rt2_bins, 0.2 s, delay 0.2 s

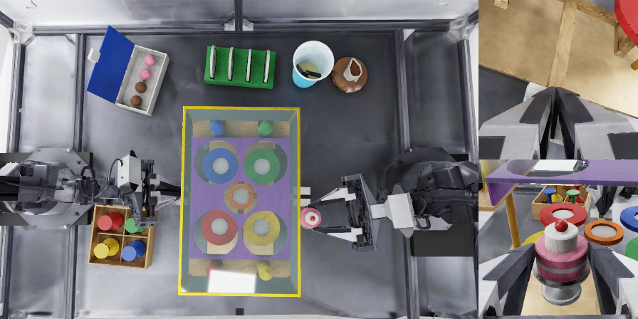R -59 -156 192, -15 99 -5, 99 15 -1, 41. L -13 137 86, -4 -88 -48, -91 -17 37, 0. Camera -2 -7 865, 9 1 -100, 0 -100 -1

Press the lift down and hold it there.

0 129 158 125 129 128 127 124 128 128 128 129 128 127 255
